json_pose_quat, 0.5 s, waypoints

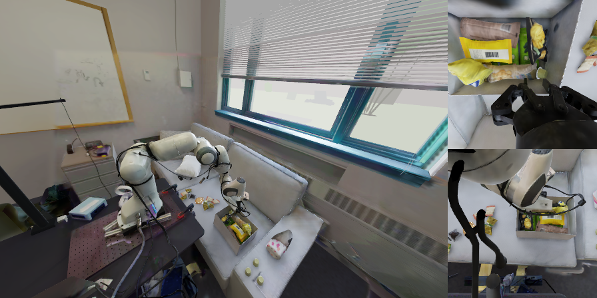R 559 -212 110, 1 6 -100, 8 100 6, 43. Camera -73 -677 1075, 62 64 -45, 74 -67 6
{"arm": {"position": [0.559, -0.212, 0.110], "rotation": [0.002, 0.039, 0.999, 0.028], "gripper": 0.043}}

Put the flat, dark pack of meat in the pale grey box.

{"arm": {"position": [0.510, -0.141, 0.237], "rotation": [-0.052, 0.039, 0.998, 0.000], "gripper": 0.082}}
